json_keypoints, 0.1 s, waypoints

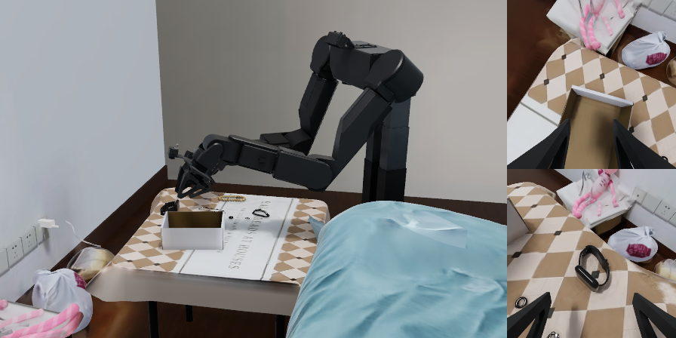R 560 -170 60, 79 26 -56, 31 -95 0, 81. L 632 79 163, 62 -4 -78, -6 -100 0, 42. Camera 977 1693 832, -32 -88 -34, -94 34 0
{"right": {"points": [465.4, -201.0, 127.9, 544.0, -121.9, 60.5, 575.5, -218.3, 60.5]}, "left": {"points": [556.7, 83.3, 256.6, 629.6, 47.8, 162.8, 633.5, 109.9, 163.0]}}

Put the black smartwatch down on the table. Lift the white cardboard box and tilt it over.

{"right": {"points": [465.4, -201.4, 128.3, 543.9, -121.8, 61.2, 575.7, -218.5, 61.0]}, "left": {"points": [578.3, 95.5, 262.9, 648.8, 60.1, 167.1, 653.2, 123.0, 167.9]}}
